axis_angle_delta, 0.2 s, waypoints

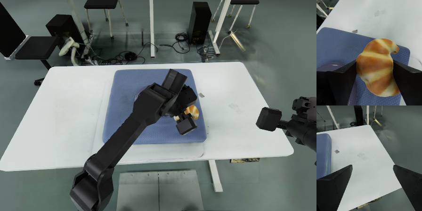R 317 -393 213, 76 -23 -61, -29 -96 0, 80. L 401 -103 132, 36 -54 -76, -91 -38 -16, 56. Camera 87 12 617, 57 -2 -82, -3 -100 1

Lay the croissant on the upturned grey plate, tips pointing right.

right position: 0.1 0.0 -0.1; rotation: 0.14 0.98 -0.12 0.5; gripper: 8.0
left position: 4.0 3.8 -0.1; rotation: -0.03 0.02 1.00 19.9; gripper: 5.6
